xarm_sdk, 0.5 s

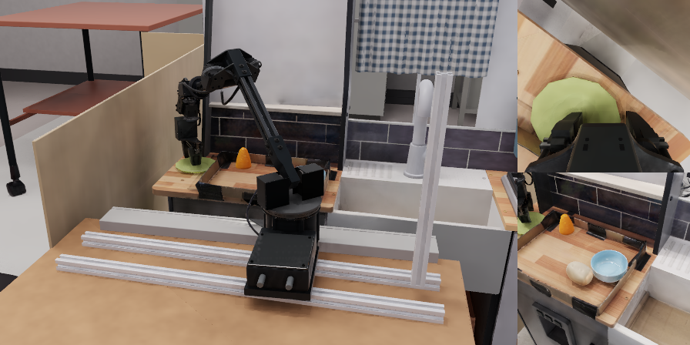R 368 286 15, 0 1 -100, 82 58 1, 49. Camera -806 -104 483, 91 18 -38, 19 -98 0
arm.set_servo_cartesian([367.7, 286.1, 14.9, 179.4, -0.4, 125.3])
arm.set_gripper_position(742)

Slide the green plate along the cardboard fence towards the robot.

arm.set_servo_cartesian([331.7, 297.3, 15.2, 179.4, -0.5, 125.5])
arm.set_gripper_position(722)
